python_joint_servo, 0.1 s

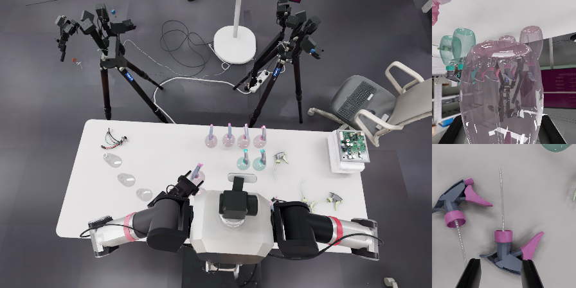R joints 8 -79 63 -118 60 25 2, 75 -280 82, 40 32 -86, 67 -74 4, 39. L joints 16 66 -43 -130 89 -25 -24, 203 167 225, 74 -52 -42, 58 81 1, 70. Camera -6 52 1386, 32 2 -95, 5 -100 0
right.servo_j([0.132, -1.385, 1.106, -2.052, 1.049, 0.445, 0.035])
right.gripper.move(0.039)
left.servo_j([0.278, 1.160, -0.743, -2.274, 1.549, -0.441, -0.424])
left.gripper.move(0.070)

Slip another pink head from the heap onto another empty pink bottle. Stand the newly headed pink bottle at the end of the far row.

right.gripper.move(0.038)
left.servo_j([0.170, 1.073, -0.745, -2.144, 1.656, -0.464, -0.375])
left.gripper.move(0.030)
